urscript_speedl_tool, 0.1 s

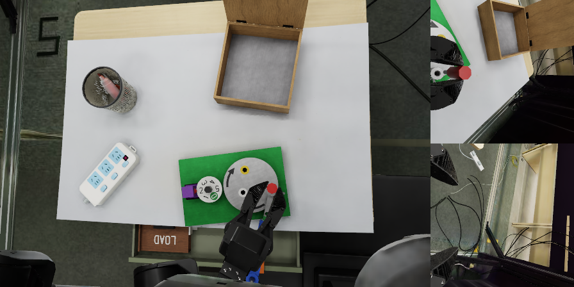R 560 670 323, -20 57 80, 97 0 24, 92. L -7 721 -18, 35 60 72, 90 1 -44, 20. Camera 865, -17 98 10, 99 17 0

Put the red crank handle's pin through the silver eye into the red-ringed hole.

speedl(in_tool([0.000, 0.000, 0.000, 0.00, 0.00, 0.00]), a=5) # right
rq_move(0) # right
speedl(in_tool([-0.015, 0.004, 0.015, 0.03, 0.06, -0.09]), a=5) # left
rq_move(242) # left
